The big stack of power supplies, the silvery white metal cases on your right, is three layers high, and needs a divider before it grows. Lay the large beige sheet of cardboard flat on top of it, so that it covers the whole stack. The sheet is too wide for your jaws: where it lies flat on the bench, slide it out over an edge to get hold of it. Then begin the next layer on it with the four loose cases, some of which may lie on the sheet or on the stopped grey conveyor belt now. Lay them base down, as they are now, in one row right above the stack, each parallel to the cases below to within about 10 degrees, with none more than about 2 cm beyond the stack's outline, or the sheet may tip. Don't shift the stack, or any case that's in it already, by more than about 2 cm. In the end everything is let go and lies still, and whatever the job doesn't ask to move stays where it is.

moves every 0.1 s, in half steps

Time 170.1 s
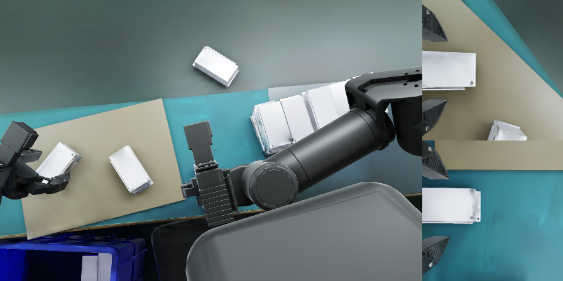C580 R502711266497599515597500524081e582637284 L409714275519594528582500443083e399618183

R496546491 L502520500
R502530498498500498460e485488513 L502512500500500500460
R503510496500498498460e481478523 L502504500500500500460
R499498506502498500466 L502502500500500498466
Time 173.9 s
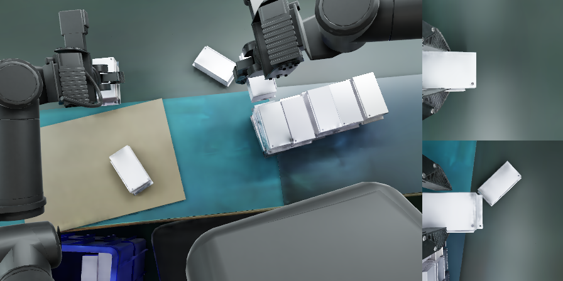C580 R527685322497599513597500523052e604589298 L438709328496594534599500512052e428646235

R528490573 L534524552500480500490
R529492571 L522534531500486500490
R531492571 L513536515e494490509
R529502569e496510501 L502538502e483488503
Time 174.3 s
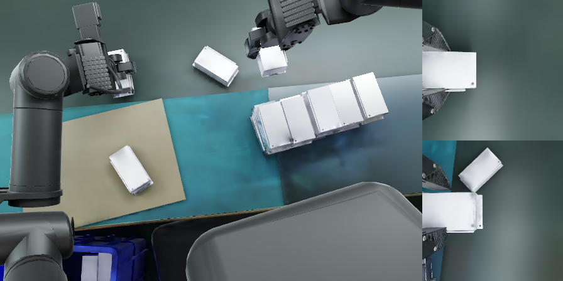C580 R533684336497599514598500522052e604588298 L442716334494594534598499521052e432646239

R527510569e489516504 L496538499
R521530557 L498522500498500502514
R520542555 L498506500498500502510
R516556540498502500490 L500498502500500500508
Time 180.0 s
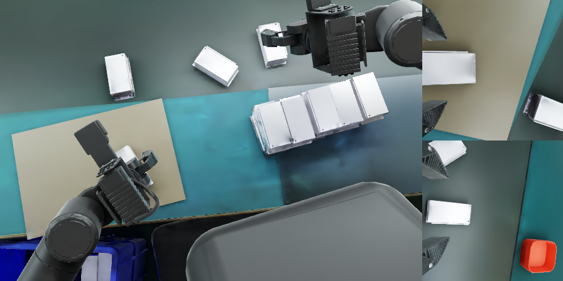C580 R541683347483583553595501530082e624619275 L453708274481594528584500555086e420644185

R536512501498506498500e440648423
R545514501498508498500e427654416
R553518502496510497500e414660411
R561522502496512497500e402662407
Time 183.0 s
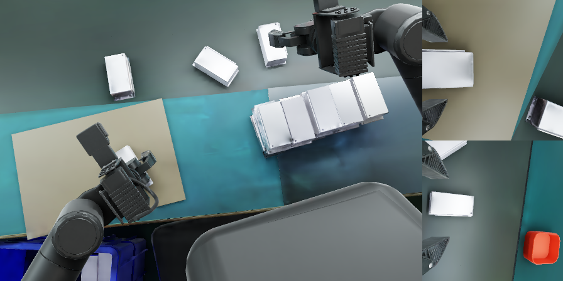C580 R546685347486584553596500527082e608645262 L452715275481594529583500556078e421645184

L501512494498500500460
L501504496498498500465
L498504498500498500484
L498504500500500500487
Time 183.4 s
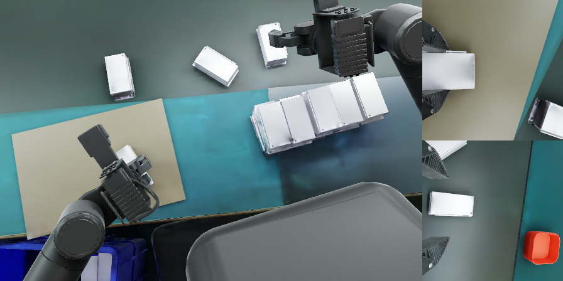C580 R546685347486584553596500527082e608645262 L452716274481594529583500556052e421645184

L498504498500500500487e493496507
L498474498500500500486
L498444498
L499430506
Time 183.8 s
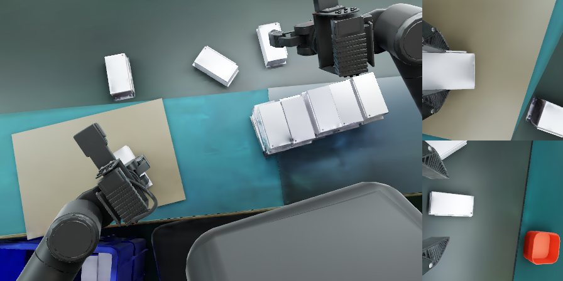C580 R546685347486584553596500527082e608645262 L452711273481594528583500556052e419643184

L498434508
L499460506
L499484506e490494508
L498498502e493496507
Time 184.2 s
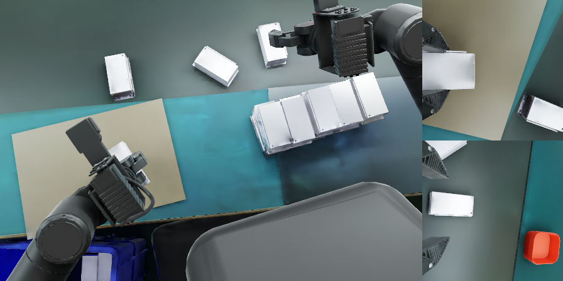C580 R546685347486584553596500527082e608645262 L452703274481594529583500556052e417642186

hold
hold
hold
L509502526
L518504553
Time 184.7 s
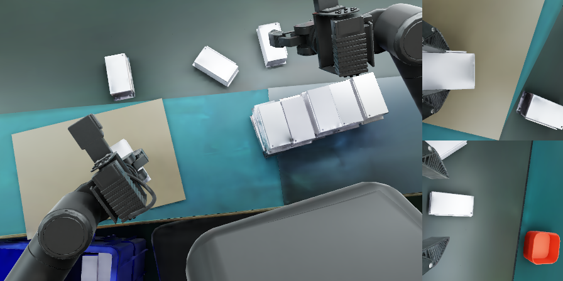C580 R546685347486584553596500527082e608645262 L453703277482594528583499556052e416642190

L521506569e459484610
L516504573e465480611
Re513490505 L516504573
Re515488505 L520504573
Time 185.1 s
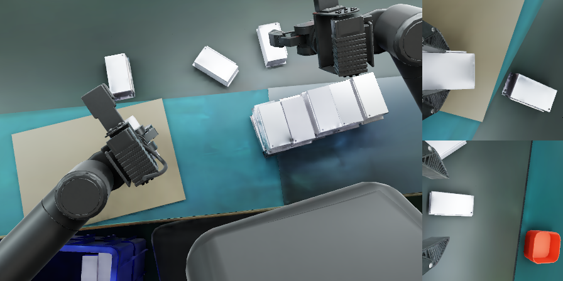C580 R547685347486584553597500526082e609644262 L457704289481594529583500556052e412641207

L524506572e512500584
R496498499 L520504573e516498581
R496498499 L520504575
L522506574
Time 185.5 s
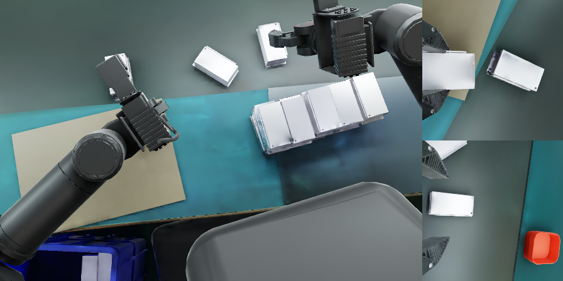C580 R546685347486584553596500527082e610644263 L462706305481594529583500556052e417642224

L522506572
L523506570
L523506570e531490568
Re511490504 L522506572e529486569
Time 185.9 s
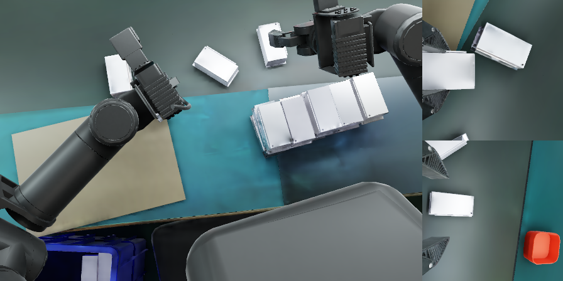C580 R546685347486584553596500527082e610643263 L467708319482594528583499556052e424643236

Re511490504 L518504573
L522506572
L521512567
L520518565
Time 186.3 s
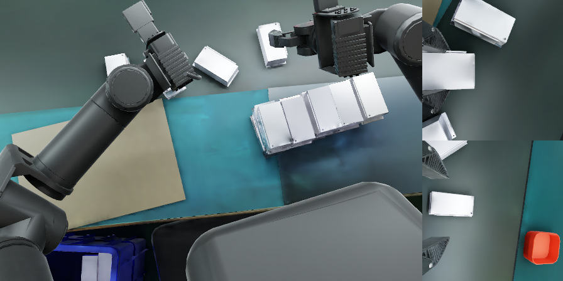C580 R546685347486584553596499527082e611643263 L472710333482594529583499556052e432641247

L511530545
L505540526e522490525
L499544506e511494515
L498540502
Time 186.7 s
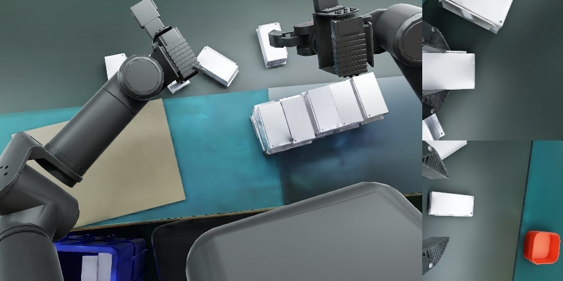C580 R546685347486584553596500527082e612642263 L473717338482594529583499556052e436639252

L500524500498500502514
Re507492504 L500508500498500502510
Re507492504 L500500500500500500508
hold
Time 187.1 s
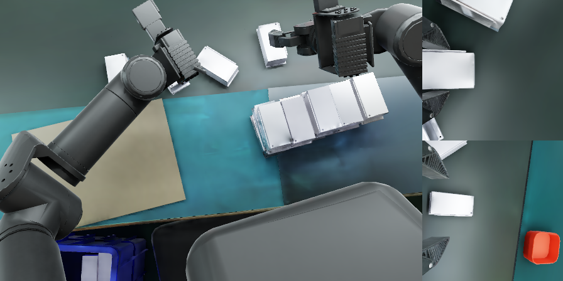C580 R546685347486584553596499527082e613641263 L473719338481594528583500556061e437639252

hold
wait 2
R509494487499498506500 L496474499
R519488475500496512500 L498446500
R533486470502498513500 L482440496
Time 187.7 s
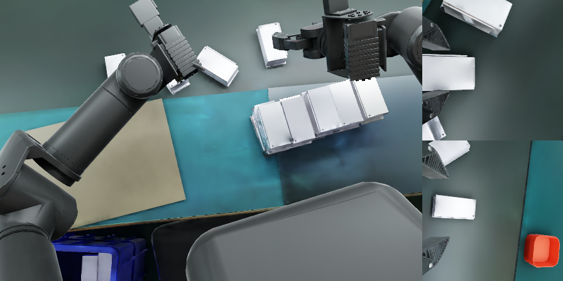C580 R548683344479583552595505529082e617640260 L472713337481594528583500556061e434638251

R533486466502500513500 L467446491500502498500
R532486464502498513500 L447472481498502500512
R532486464502498513500 L441490478498502498512
R535486466502498513500 L436504473496502497521
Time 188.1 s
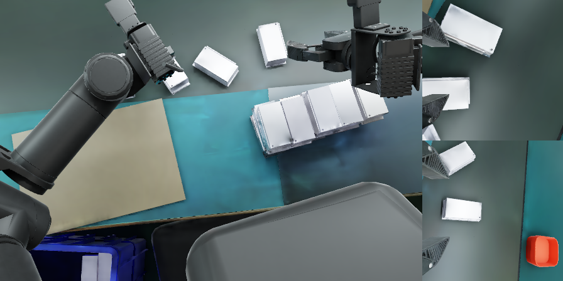C580 R552679337469579553594515532082e626637249 L462708333483595527584500555072e425636247

R533488466502498513500 L436506471496500499515
R535488466502500513500 L438504471498500500521
R534488464502500513500 L438504471498502498515e451474472
R535486466502498513500 L436506471496502497521e452470474
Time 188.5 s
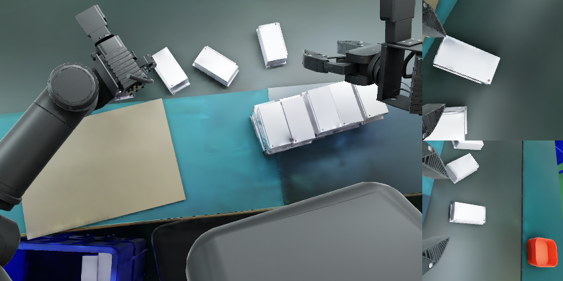C580 R558675330460574553591525534082e632635236 L449710327484596525584500554095e416632240

R533486466502498513500 L434504474496502499515
R533488468502500513500 L438504473498502500510
R529490467500500512500 L436502473498500500500
R531488469500500510500 L438504471496500499500
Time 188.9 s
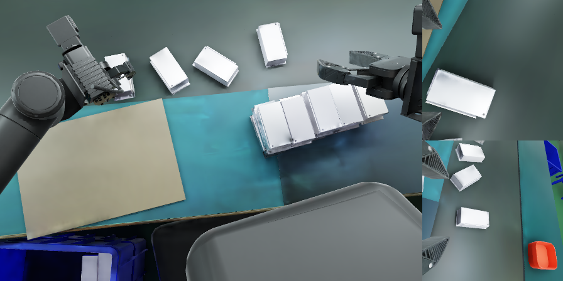C580 R563672324452570553587533536082e634634223 L436711321485596523584500554108e408628234

R530488471502498511500 L438504473496502497500
R528488471502498511500 L434506472
R528488471502500511500 L430506472496500499500
R526488475502500511500 L435506470
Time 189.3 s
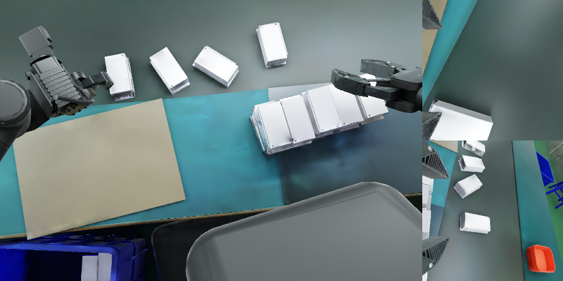C580 R567669318444564553583540539082e632633212 L423712315487597521585500552108e403623229

R526490475500500510500 L434504472498500500500
R526490475500500510500 L434504472496500499500
R525490476500500508500 L436506473
R523492478500500508500 L439504478498500500500e490494480
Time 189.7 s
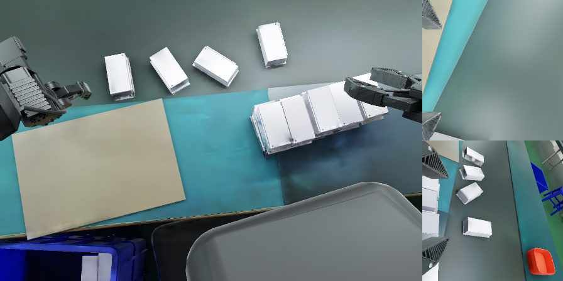C580 R571666313439559552579546540082e631632204 L411713310488597519586500552108e400619225

R521492478500500508500 L441504478e491494482
R520492480500500508500 L446506477496500497500
R520492482501500506500 L447504477
R520492482501500506500 L449500481
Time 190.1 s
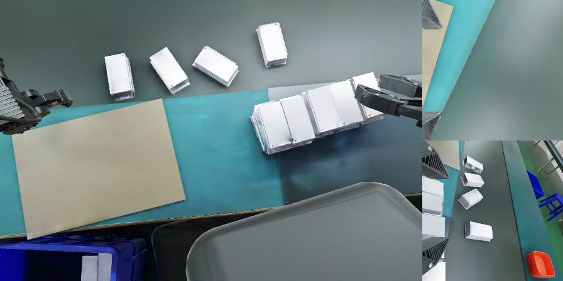C580 R574664308435555552575551542082e629630198 L401714305490598518586500551108e398617222

R518492481501500506500 L453502480498500500500
R518494483501500506500 L455504481
R517492485501500506500 L456502483
R517494485501500506500 L462506484498500500500
